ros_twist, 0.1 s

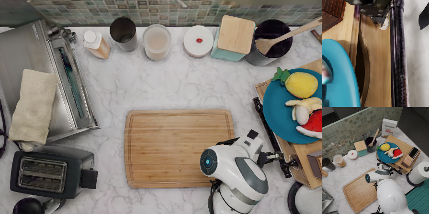R 366 -366 97, -4 -73 -68, -26 66 -70, 47. Camera 503 34 1070, 5 1 -100, 0 -100 -1

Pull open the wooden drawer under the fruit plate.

twist: {linear: {x: 0.000, y: -0.030, z: -0.028}, angular: {x: 0.00, y: 0.00, z: 0.00}}
gripper: {position: 0.046}
